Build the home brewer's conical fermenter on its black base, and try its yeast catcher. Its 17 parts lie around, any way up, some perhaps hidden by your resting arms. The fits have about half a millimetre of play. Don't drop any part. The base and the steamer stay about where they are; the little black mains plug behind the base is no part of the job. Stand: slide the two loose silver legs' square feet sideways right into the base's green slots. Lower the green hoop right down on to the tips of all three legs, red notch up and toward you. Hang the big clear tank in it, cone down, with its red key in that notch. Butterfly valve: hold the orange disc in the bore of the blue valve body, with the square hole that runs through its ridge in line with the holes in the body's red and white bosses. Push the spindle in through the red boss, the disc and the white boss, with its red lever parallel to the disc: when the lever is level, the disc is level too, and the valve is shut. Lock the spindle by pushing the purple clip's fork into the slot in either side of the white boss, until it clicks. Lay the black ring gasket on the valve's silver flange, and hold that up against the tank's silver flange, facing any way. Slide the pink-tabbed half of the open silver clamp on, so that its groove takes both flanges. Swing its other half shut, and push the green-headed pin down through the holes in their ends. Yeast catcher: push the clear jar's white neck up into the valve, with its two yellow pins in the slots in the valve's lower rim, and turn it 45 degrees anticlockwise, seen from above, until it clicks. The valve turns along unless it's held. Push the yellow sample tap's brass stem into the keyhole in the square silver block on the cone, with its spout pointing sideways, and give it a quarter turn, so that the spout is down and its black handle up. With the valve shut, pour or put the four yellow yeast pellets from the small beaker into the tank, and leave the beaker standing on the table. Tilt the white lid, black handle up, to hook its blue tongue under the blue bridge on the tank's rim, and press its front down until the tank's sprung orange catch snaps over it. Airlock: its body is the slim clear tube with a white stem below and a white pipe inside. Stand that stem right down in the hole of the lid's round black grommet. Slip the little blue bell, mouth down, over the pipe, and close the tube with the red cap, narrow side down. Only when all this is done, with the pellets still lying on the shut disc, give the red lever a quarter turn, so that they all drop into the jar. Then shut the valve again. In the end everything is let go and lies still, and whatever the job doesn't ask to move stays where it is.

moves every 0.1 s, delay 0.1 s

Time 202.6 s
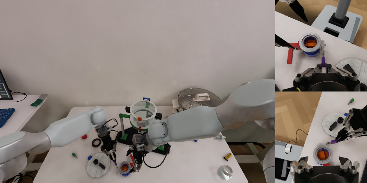C540 R481687320451586489479500598085e579559305 L464700327526586456412503453009e396600294

L500502505501501503491
L498501503
hold
hold
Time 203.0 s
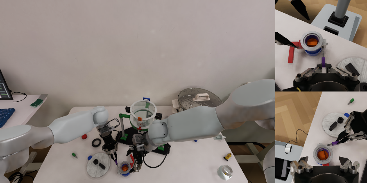C540 R481687320451586489479500598085e578559306 L464700328523587456411501454009e398597297

hold
R496507499
R493513498
R492515497
R492512497
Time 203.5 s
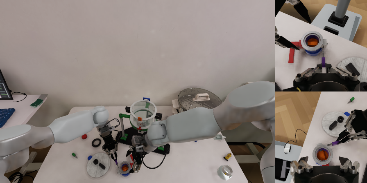C540 R479691320451587489479500598085e577562306 L464700328523587456411501454009e398597297

R493509498
R493508497e499512501
R494507498e501513500
R494506498
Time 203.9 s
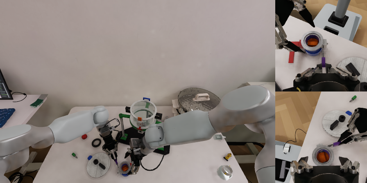C540 R477694319451587489478500598085e575565307 L464700328523587456411501454009e398597297

R496507499
R496506499
R497503499
R498500499
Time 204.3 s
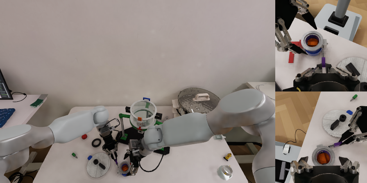C540 R476696319451586489479500598085e575568307 L464700328523587456411501454009e398597297

hold
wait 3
R499500499500499500460
R499500500500499500460
R500500500500499500460
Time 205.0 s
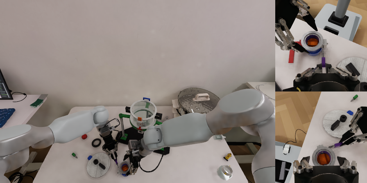C540 R476696318451586489478500598063e575568307 L464700328523587456411501454009e398597297

R501500501501500500460
R501500501500500500460
R501500500500500500460
hold
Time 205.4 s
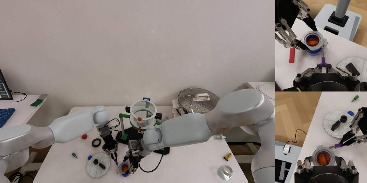C540 R476696318451586489478500597063e575568307 L464700328523587456411501454009e398597297

hold
hold
hold
L502499495501499500491
L503499491502498500491
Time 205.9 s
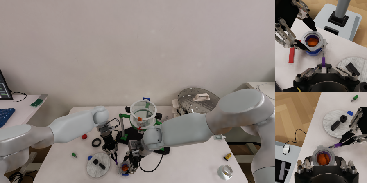C540 R476696319451586489478500598063e575568307 L464700328524587457412501453009e397596296

L504499490
L504500491e497489503
L505500490e499487505
L502500491
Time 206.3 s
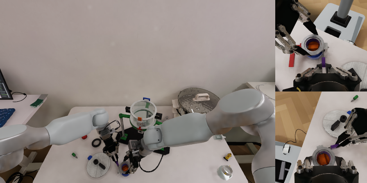C540 R476696319451586489478500598063e575568307 L466700325524588458412502452009e395594296

L502499494
L503500493
L503500493
L504500493e500492503
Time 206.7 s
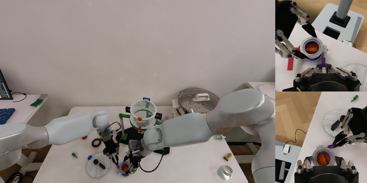C540 R476696319451586489478500598063e575568307 L467700323524588458412501452009e395592296

L504500492e500490504
L503499493
L504500492
L503500494
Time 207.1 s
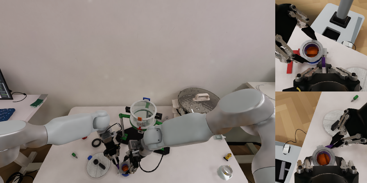C540 R476696319451586489478500598063e575568307 L468700321524588458412501453009e394590297

L501500497
hold
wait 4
L500500499500500500514
L500500499500500500509
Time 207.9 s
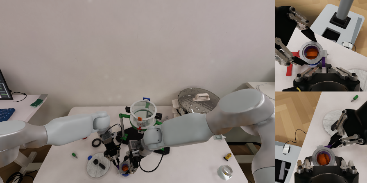C540 R476696319451586489478500598063e575568307 L468700320524588458412502453014e394590297

L500500499500501500507
hold
hold
hold
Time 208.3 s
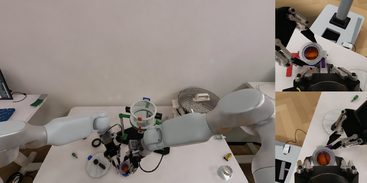C540 R476696319451586489478500598063e575568307 L468700320524588458412502453018e394590297

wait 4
R500500501500500500514 L498492504
R500500501500500500514 L496486507
R500500500500500500512 L497484509
R499500499500500500505 L498491505
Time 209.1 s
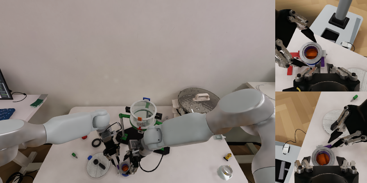C540 R476696319451586489478499598076e575568307 L467696322523588458412501453018e394588297

L499492503
Re504505498 L499492503e500488504
Re505506498 L499491505e501486505
L498492505
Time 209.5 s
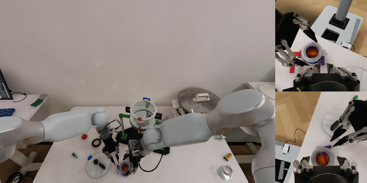C540 R475696319451586490478499598076e575569307 L466694323524588458412501453018e393586298

R502501499 L498493504
L498493503
L498494503
L499496502e501492502
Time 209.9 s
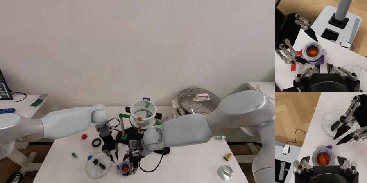C540 R476696319451586489478499598076e576569307 L466691324523588458412501453018e394583299

L500498501e501493502
hold
hold
L502499500
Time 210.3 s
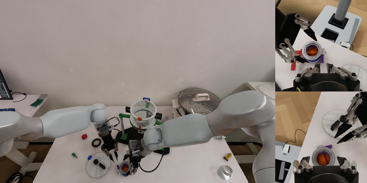C540 R476696319451586489478499598076e576569307 L465691324523588458412501453018e394582299

hold
hold
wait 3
R510484502
R520467504499500501500
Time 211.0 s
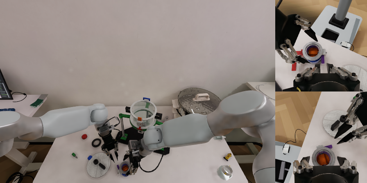C540 R477695317451586488478500597076e579568305 L466691324524588458412502453018e394582299

R530469506499500508500
R534481502498501514500
R531496499497502509500
R529498497496502510500e537514478
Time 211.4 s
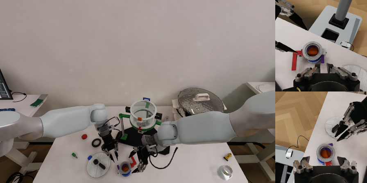C540 R488686318440579486477500597076e592566299 L466691324524588458412502453018e394582299

R528494494496501516500e540521474
R535497496494504518500
R533498497494505518500
R527498498494506518500
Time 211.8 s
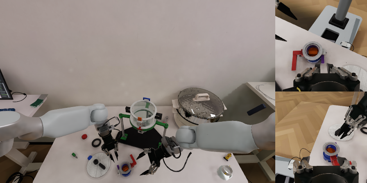C540 R497682314422560482478500597076e605572290 L466691324524588458412502453018e394582299

R524498499494507517500
R521498499495508516500
R521498500495509516500e518531473
R521498498494510516500e519533469
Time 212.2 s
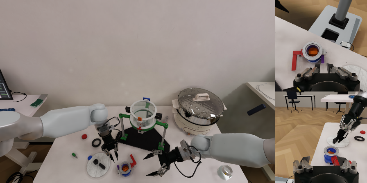C540 R504679313408538486486503599076e612582281 L466691324524588458412502453018e394582299

R522498499494512516500
R524499495495513515500
R526500493495513514500e516527463
R529502488494513513500e520535445
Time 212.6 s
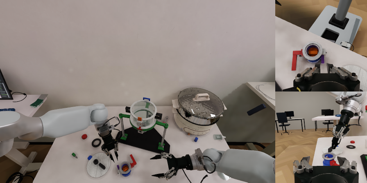C540 R512676312401515499500508600076e618593267 L466691324524588458412502453018e394582299

R531502487494516513500
R534504483494518511500
R535505480493518510500
R536506478493517509500
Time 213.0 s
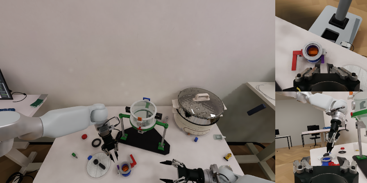C540 R524676307402499520520516597076e623605244 L466691324524588458412502453018e394582299

R536508479494517508500e500521428
R525507485496512505500e497514449
R525509486495513504500
R530508489495515505500
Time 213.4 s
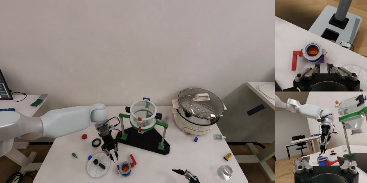C540 R537677301409492541538524589076e623611221 L466691324524588458412502453018e394582299

R524508488496512504500
R526510490496512502500
R532509494496515502500
R528509494496513502500
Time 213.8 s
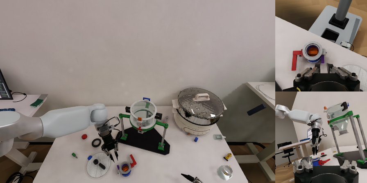C540 R547679299417492555551529581076e621612209 L466691324524588458412502453018e394582299

R528511493496513501500
R533510497496514500500e490501469
R531510497496513500500
R531511496496513500500
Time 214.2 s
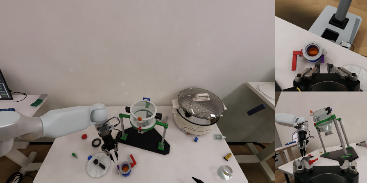C540 R558683297428494569563534570076e618611198 L466691324524588458412502453018e394582299

R534512497496514499500e490498474
R532512496496513498500e488500472
R533511496496514498500
R536511496496514497500
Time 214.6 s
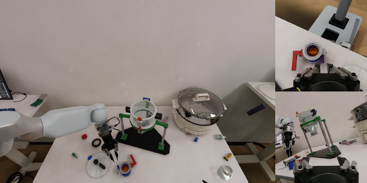C540 R571687297441499581576535555076e615611189 L466691324524588458412502453018e394582299

R533510495496512497500e488498475
R532510496496512496500e484500472
R537509497496515495500
R532509496496512495500
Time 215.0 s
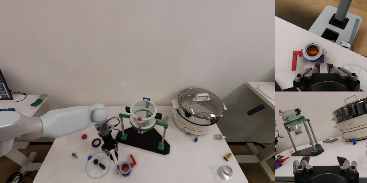C540 R585691296457508590586533538076e611609181 L466691324524588458412502453018e394582299

R531509497496511494500e485501479
R535509501496512493500e479504476
R532506501497512495500
R529507504496512493500
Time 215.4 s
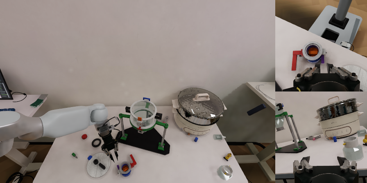C540 R598695296472516595593527523076e606609174 L466691324524588458412502453018e394582299

R529508508495513490500e482506484
R519504506497509494500e477511483
R518501509499509494500
R517505511497509492500
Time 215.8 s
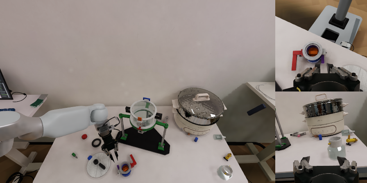C540 R608698298488525596598516508076e601611170 L466691324524588458412502453018e394582299

R514502514498508493500e486511495
R507500510499505496500e484512495
R507499509499505497500
R506500510499505496500
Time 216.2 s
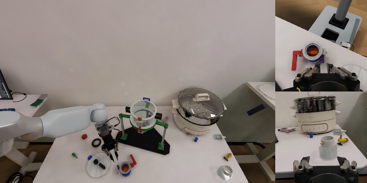C540 R612700301498530595600508500076e597613169 L466691324524588458412502453018e394582299

R504500510499504496500
R502501509499504497500
R501501508499504497500e491509500
R501500508500503497500e491509500
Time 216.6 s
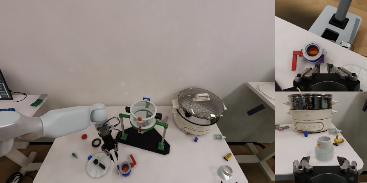C540 R613700305504532595600502495076e596615169 L466691324524588458412502453018e394582299

R503500508500504498500
R503500506500503499500
R500498504
hold
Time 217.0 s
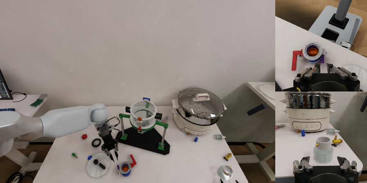C540 R614700306508532594600500492076e594617169 L466691324524588458412502453018e394582299

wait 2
R500503509
R501505515
R502505517
R502505514499499500500
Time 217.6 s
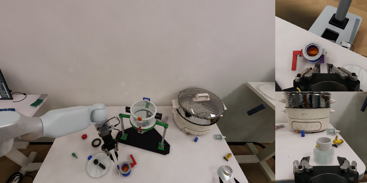C540 R615702311508532594600500491076e594619171 L466691324524588458412502453018e394582299

R502504511
R502502509
R501503508
R500503508
